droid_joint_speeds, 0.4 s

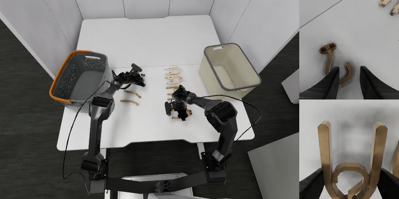R joints 30 112 -66 -13 58 -52, 289 -179 51, -4 -21 -98, 100 2 -4, 67. L joints -16 139 -105 -48 29 63, 560 62 57, 48 -50 -72, -71 -71 1, 27. Camera -117 46 993, 48 -3 -88, -6 -100 0

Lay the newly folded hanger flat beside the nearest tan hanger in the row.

[0.00, 0.08, 0.07, -0.02, -0.15, 0.07, 0.44, 0.00, 0.00, 0.00, 0.00, 0.00, 0.00, 0.72]
